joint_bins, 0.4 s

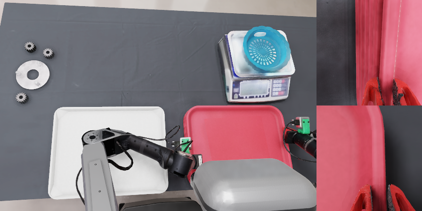R joints -1 85 -47 -73 -41 79, 312 -483 91, 59 -2 -81, -3 -100 1, 10. L joints -5 166 -42 47 91 -116, 206 -42 87, 6 -40 -92, -3 -92 40, 9. Camera 183 206 1010, 27 -14 -95, -7 -99 13

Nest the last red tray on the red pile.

126 130 127 124 128 131 0 131 128 126 130 128 130 0
